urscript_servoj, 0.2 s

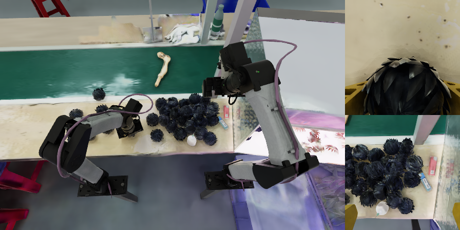R joints 16 77 97 -83 7 14, 273 -220 320, 49 1 -87, 0 -100 -1, 94. L joints -28 92 45 -34 -10 -47, 258 174 21, 21 8 -97, 34 -94 0, 65. Camera -129 -18 865, 49 -2 -87, -5 -100 0
servoj([0.2855, 1.3411, 1.6995, -1.4401, 0.1252, 0.2515]) # right
rq_move(0) # right
servoj([-0.4866, 1.6136, 0.7890, -0.5944, -0.1672, -0.8163]) # left
rq_move(79) # left

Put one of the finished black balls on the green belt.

servoj([-0.4785, 1.5820, 0.8264, -0.6615, -0.1653, -0.8051]) # left
rq_move(133) # left
